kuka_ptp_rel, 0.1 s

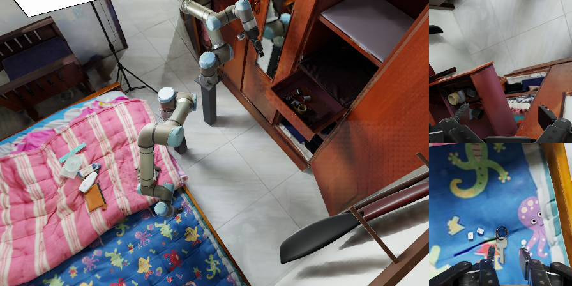R joints 31 -28 82 -135 -81 -29, 495 -677 -26, 5 22 -97, 48 85 22, 34. L joints 78 -129 114 -110 -86 -66, 366 286 639, 58 -4 -82, -67 55 -50, 88. Camera 976 -817 1888, -30 33 -89, 75 66 -1

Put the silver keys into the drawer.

R: PTP_REL {A1 0.03, A2 -0.09, A3 0.07, A4 0.00, A5 0.00, A6 0.03}
R: GRIP(34.1)
L: GRIP(87.4)
